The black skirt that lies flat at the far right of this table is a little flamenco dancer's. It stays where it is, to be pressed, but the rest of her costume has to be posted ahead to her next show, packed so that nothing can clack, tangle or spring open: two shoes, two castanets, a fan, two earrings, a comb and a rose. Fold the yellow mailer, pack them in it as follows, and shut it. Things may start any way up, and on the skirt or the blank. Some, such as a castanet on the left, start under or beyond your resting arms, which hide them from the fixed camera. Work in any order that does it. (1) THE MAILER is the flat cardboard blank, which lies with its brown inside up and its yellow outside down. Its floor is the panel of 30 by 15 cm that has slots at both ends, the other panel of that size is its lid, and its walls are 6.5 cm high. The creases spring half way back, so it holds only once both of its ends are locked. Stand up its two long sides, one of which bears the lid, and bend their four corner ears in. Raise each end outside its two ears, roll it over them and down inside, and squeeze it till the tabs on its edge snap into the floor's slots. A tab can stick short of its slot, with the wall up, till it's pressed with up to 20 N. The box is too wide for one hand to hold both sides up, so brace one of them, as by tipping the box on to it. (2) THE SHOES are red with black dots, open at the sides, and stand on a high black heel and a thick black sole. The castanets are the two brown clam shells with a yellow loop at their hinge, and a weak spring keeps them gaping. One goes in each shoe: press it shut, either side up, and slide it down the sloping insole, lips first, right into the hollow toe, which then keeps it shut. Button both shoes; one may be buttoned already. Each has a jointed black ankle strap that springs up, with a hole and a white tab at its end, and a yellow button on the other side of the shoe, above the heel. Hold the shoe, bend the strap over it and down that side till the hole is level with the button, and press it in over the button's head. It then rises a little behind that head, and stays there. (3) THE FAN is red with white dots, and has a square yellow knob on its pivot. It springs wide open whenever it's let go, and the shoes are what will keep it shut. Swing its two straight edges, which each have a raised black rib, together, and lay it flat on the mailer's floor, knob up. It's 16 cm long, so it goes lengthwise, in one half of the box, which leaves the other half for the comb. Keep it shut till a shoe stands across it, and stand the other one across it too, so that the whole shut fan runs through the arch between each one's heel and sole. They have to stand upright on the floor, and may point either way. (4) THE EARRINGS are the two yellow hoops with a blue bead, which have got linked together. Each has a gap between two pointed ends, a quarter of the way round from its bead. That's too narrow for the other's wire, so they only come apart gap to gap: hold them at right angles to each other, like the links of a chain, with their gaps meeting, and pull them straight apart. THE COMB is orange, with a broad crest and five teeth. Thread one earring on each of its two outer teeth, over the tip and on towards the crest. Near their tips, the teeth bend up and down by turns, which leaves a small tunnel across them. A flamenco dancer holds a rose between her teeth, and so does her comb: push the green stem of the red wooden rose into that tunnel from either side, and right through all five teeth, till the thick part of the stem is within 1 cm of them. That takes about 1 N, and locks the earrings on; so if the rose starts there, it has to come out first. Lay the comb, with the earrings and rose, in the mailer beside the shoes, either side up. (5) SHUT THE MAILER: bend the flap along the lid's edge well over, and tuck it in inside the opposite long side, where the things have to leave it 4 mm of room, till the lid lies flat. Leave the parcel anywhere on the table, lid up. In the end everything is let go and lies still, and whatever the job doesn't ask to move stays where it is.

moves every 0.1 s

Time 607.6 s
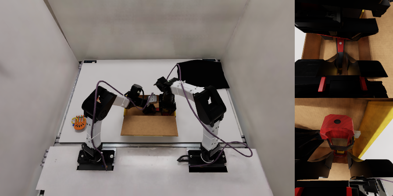C556 R526723368495600505600505501044 L510728380589546497496502400024

R500511501497500498490 L501500502
R499509502 L500500502
R499508503498500498490
R498506504
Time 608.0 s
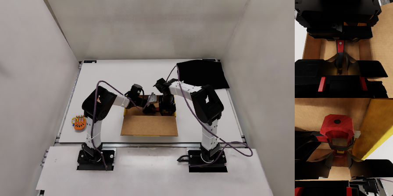C556 R527726368497600502600503500044 L510728380589546497496502400024

R498504504
R498502503
R498499503
R498500503
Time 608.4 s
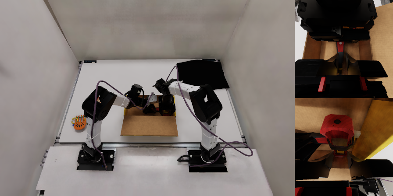C556 R526727368497600501600503500044 L510728380589546498496502400024

R498499503
R498499503
R498499503
R498499503
R498499503
